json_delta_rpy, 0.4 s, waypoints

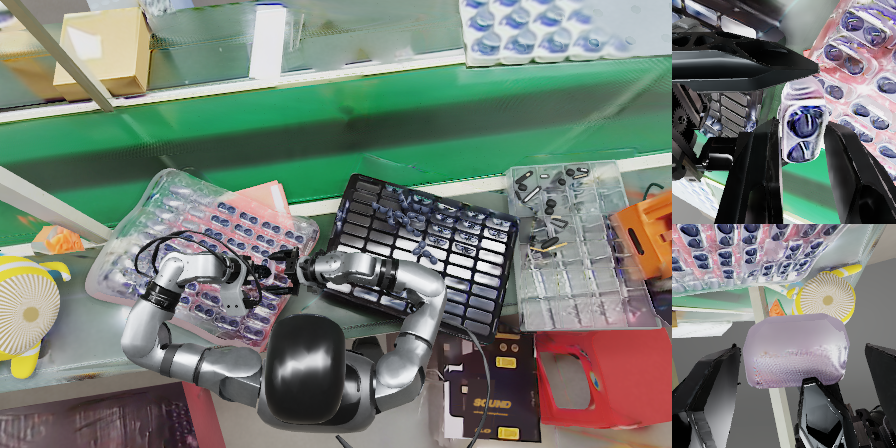R 219 126 199, 0 89 -46, -98 10 18, 68. L 217 137 211, 12 -46 -88, 1 89 -46, 23. Camera 42 -28 1139, 30 1 -95, 3 -100 0

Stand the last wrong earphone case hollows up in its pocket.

{"right": {"position": {"x": -0.7, "y": -36.4, "z": 17.7}, "rotation": {"roll": -0.2, "pitch": 0.4, "yaw": -0.1}, "grip": 0.87}, "left": {"position": {"x": 1.3, "y": 47.7, "z": 8.4}, "rotation": {"roll": 5.9, "pitch": 0.7, "yaw": 12.4}, "grip": 0.12}}
